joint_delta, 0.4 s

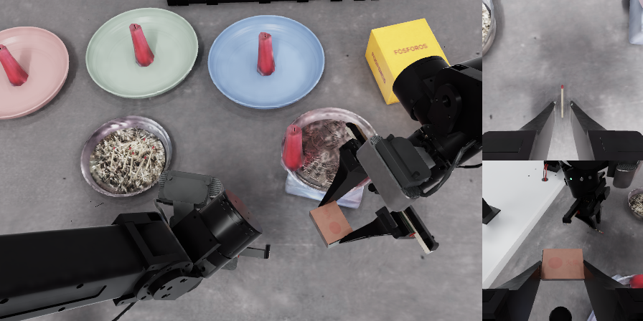R joints 20 96 64 -61 -48 -96, 214 -86 124, -32 70 -64, 91 41 -1, 48. L joints -54 92 42 -18 -22 -43, 229 79 27, 49 -7 -87, -15 -99 -1, 19. Camera -6 -4 705, 46 6 -88, 1 -100 -6

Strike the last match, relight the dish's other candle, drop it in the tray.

R500500500500500500493 L500514490522499500501
